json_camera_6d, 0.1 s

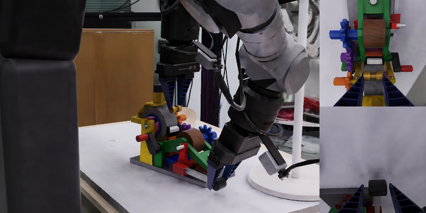R 122 161 975, -25 86 44, -69 16 -70, 43. L 38 -4 1106, -1 98 21, -71 14 -69, 30. Camera 385, 0 -98 -21
{"right": {"position": [0.122, 0.161, 0.975], "rotation": [0.675, 0.479, -0.561, -0.695, 0.156, -0.702], "gripper": 0.043}, "left": {"position": [0.038, -0.004, 1.106], "rotation": [0.708, 0.157, -0.688, -0.706, 0.140, -0.695], "gripper": 0.030}}

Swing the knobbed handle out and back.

{"right": {"position": [0.122, 0.163, 0.975], "rotation": [0.676, 0.476, -0.563, -0.695, 0.156, -0.702], "gripper": 0.044}, "left": {"position": [0.038, -0.003, 1.106], "rotation": [0.708, 0.158, -0.689, -0.706, 0.139, -0.694], "gripper": 0.000}}
